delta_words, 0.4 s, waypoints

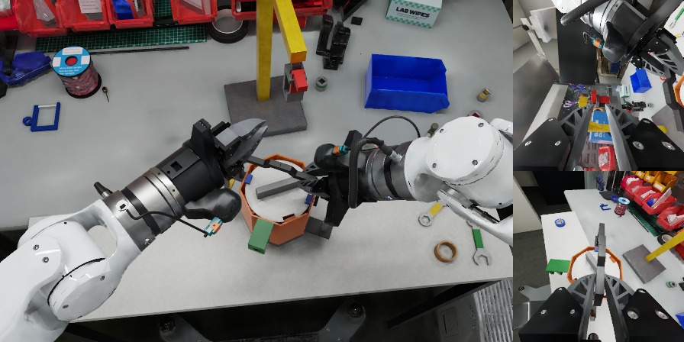R 76 659 309, -60 75 29, 33 -10 94, 9. L 4 519 327, 74 4 68, 1 100 -7, 18. Camera 899, 0 90 44, 100 0 0

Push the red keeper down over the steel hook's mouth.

R left 2 up 4 tipleft 1 close 9 L right 16 up 3 away 16 tipaway 2 cw 1 close 1
